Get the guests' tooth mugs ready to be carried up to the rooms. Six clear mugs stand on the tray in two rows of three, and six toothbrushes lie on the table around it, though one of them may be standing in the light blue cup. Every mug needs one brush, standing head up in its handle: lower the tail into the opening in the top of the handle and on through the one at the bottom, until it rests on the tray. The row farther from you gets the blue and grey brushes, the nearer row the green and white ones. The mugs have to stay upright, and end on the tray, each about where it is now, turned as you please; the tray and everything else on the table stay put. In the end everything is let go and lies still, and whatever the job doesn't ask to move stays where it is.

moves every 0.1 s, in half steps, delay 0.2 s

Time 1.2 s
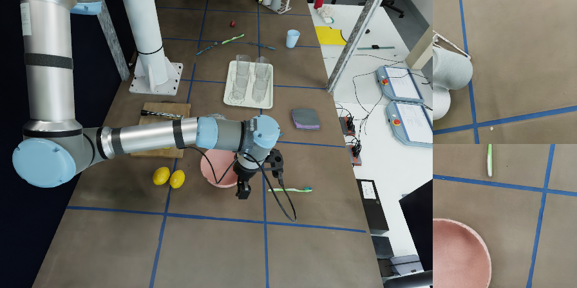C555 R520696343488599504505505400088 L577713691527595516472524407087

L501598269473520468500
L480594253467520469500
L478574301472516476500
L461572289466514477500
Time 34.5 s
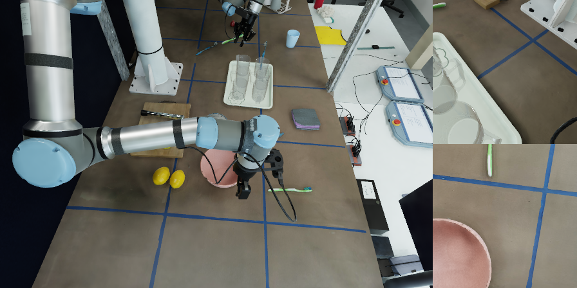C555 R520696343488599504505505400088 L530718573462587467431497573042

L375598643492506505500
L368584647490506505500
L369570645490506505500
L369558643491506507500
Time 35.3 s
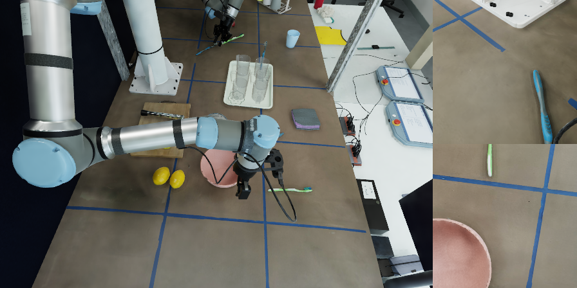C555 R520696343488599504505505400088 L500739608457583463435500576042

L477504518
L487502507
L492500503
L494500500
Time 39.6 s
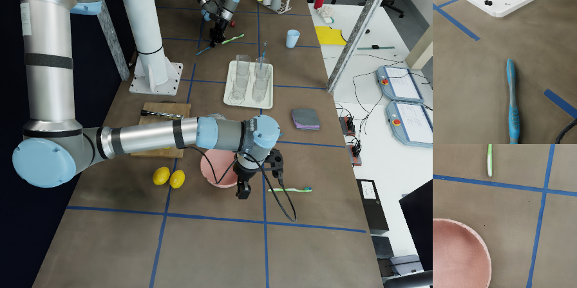C555 R520696343488599504505505400088 L495747613457582463435500576017

L500506502500500500482
L500500500500500500482
hold
L500496500500500500494
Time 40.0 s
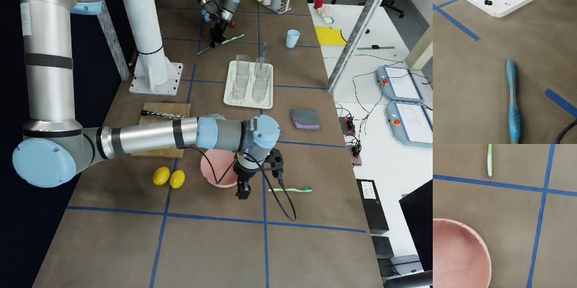C555 R520696343488599504505505400088 L495747613456582462435500576006

L500494502500500500494
L500492502500500500494
L500492502
L500494504
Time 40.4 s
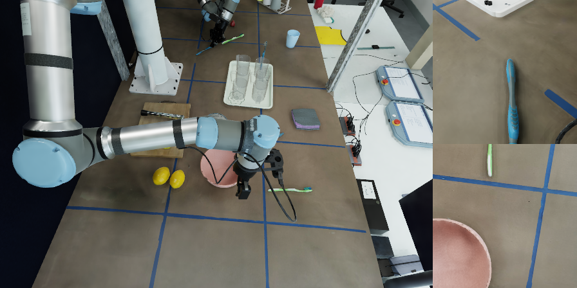C555 R520696343488599504505505400088 L495747613456582462435500576006

L500496504
hold
hold
hold
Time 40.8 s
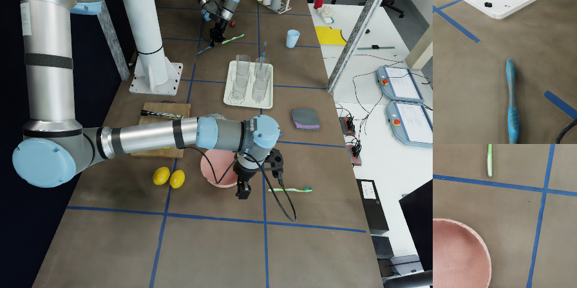C555 R520696343488599504505505400088 L495746613456582462435500576006

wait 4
L500480498
L500458498
L502438496500500498494
L503426494500502496494
L511420483499506492494
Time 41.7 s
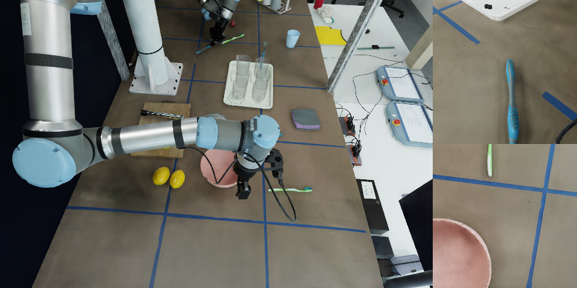C555 R520696343488599504505505400088 L495743613456582462435500576006

L516418475499508486494
L525418460498512480494
L532418449498516474494
L543418434497522466494
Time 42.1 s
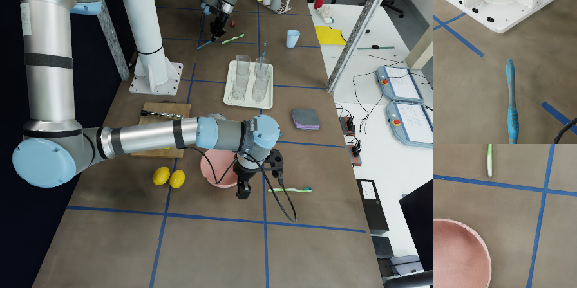C555 R520696343488599504505505400088 L497734611459583463437503578006

L550418424497526458494
L559416411496530452494
L564416402496532448494
L550436424499526460494
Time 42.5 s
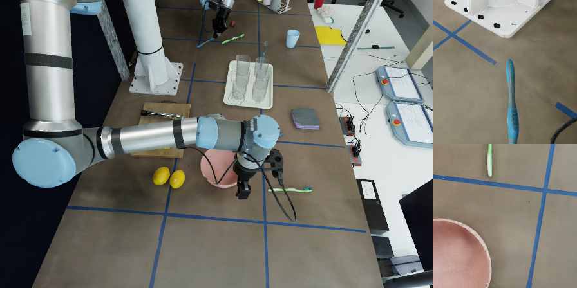C555 R520696343488599504505505400088 L502724603468588465445513583006

L534456445500518472494
L517474468499510484494
L507486483499506492494
L501494490
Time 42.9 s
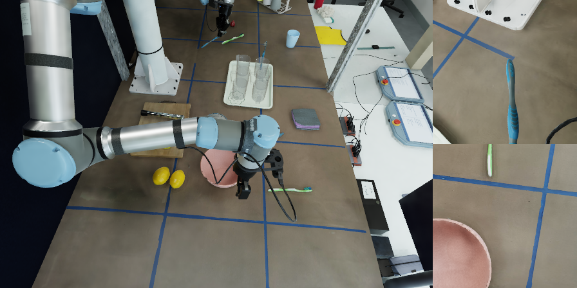C555 R520696343488599504505505400088 L508717594479592467457521588006

L500498494
L500500496
hold
hold
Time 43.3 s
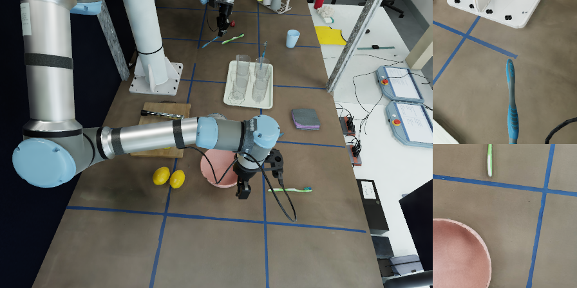C555 R520696343488599504505505400088 L508716593480592467458522588006

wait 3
L514466479501504486494
L531430457500508470494
L545394436500514456494
L554370421500518446494
L557356415501520440494
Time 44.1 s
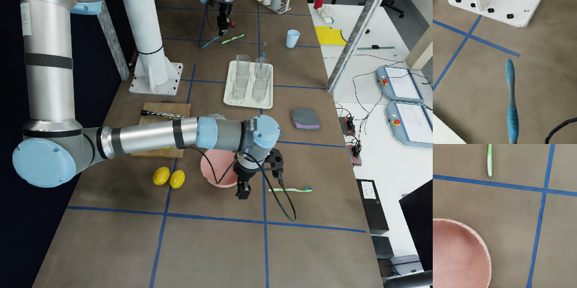C555 R520696343488599504505505400088 L510712590486594468462525589006

L559350411501522438494
L545384432500516452494
L547382432500516452494
L548380430500516450494
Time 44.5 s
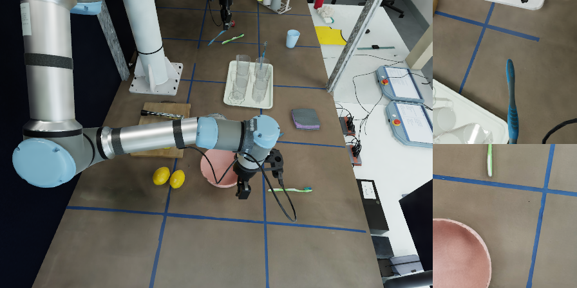C555 R520696343488599504505505400088 L517695580506595468476533592006

L554368421500518446494
L557358415501520442494
L545386434500516454494
L530420455501510468494
